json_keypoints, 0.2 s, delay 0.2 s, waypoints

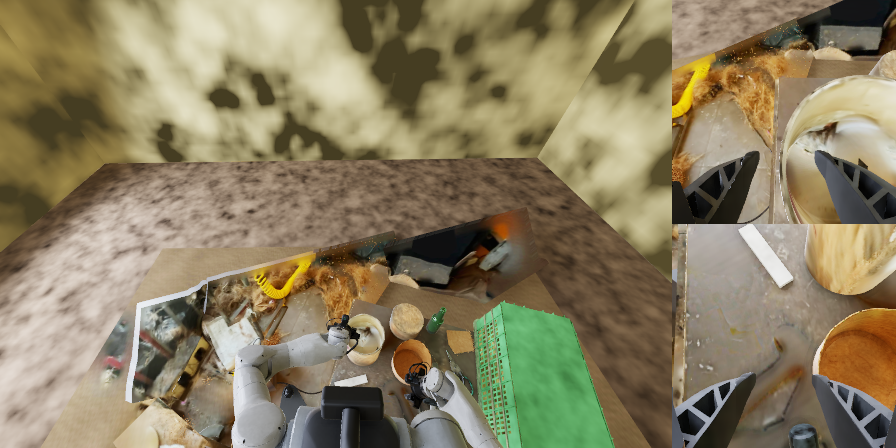R 228 -271 163, 13 31 -94, 93 -36 1, 52. L 460 2 233, 58 -18 -80, -27 -96 2, 49. Camera -43 20 1444, 70 3 -71, 3 -100 -1
{"right": {"points": [212.2, -308.7, 276.2, 194.8, -257.8, 163.1, 261.7, -283.9, 163.8]}, "left": {"points": [390.8, 23.2, 328.2, 451.1, -31.5, 233.6, 469.5, 34.7, 232.0]}}

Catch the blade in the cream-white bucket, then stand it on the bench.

{"right": {"points": [211.7, -309.2, 275.5, 193.7, -257.9, 162.6, 261.4, -283.6, 163.4]}, "left": {"points": [346.6, 87.9, 392.7, 407.4, 31.5, 299.1, 427.1, 99.0, 297.6]}}
